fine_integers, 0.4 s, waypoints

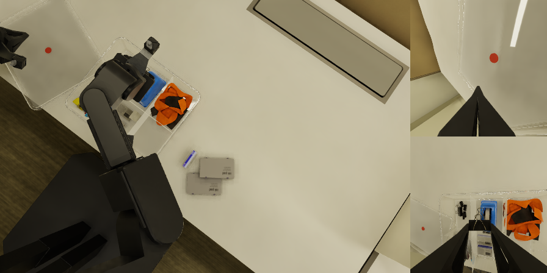R 527 51 118, 34 20 -92, -1 -98 -22, 39. L 431 412 53, 70 1 -71, -71 0 -70, 0. Camera 432 -232 832, 10 7 -99, 60 -80 0
52669,5083,11776,-28841,683,-5055,3860,43094,41156,5279,-17594,17643,-7173,0

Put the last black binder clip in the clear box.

50426,13858,10550,-28187,1257,-4107,2836,43086,41145,5267,-17618,17634,-7189,0
